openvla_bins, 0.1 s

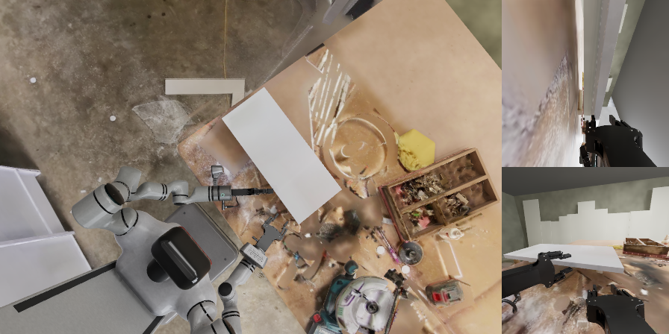R 109 202 1466, 59 -70 40, 78 62 -6, 41. L 64 89 1433, 100 -4 1, 1 -11 -99, 41. Camera 1509, 0 -10 -100

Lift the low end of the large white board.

128 128 128 128 128 128 168 120 129 125 128 128 128 168
